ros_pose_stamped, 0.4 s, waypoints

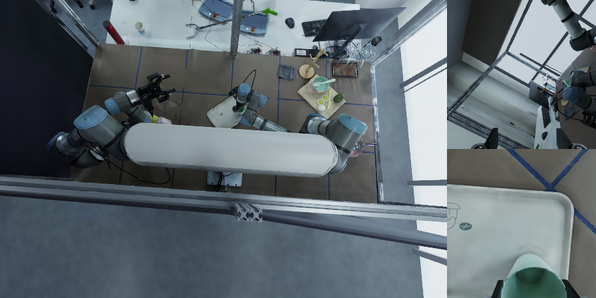R 463 -81 85, -1 0 -100, 69 -72 -1, 76. L 350 301 635, 52 -85 -10, -47 -19 -86, 77. Camera -145 16 1581, 18 1 -98, 6 -100 1
right_pose: {position: {x: 0.4630, y: -0.0806, z: 0.0852}, orientation: {x: -0.928, y: -0.372, z: 0.002, w: 0.003}}
right_gripper: {position: 0.0765}
left_pose: {position: {x: 0.3498, y: 0.3010, z: 0.6353}, orientation: {x: -0.378, y: 0.637, z: -0.672, w: 0.009}}
left_gripper: {position: 0.0772}

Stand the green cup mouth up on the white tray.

right_pose: {position: {x: 0.4632, y: -0.0800, z: 0.0747}, orientation: {x: -0.928, y: -0.372, z: 0.002, w: 0.003}}
right_gripper: {position: 0.0415}
left_pose: {position: {x: 0.3499, y: 0.3010, z: 0.6352}, orientation: {x: -0.378, y: 0.637, z: -0.672, w: 0.009}}
left_gripper: {position: 0.0768}
